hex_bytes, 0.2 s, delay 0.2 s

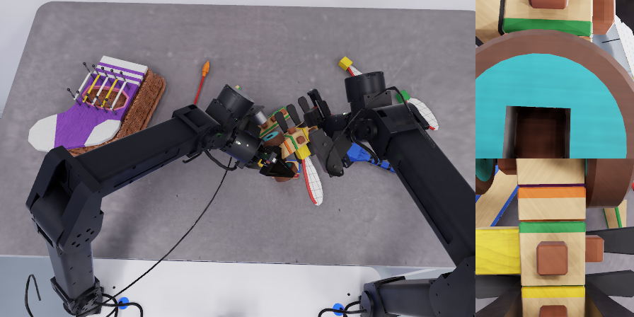R 145 670 350, -49 80 35, -48 -58 66, 31. L 96 692 268, 81 51 -28, 34 -80 -49, 51. Camera 824, 0 92 39, 100 0 0

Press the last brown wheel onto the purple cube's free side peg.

7F18008018127F1808D2A81F7EB83C7DE804820970
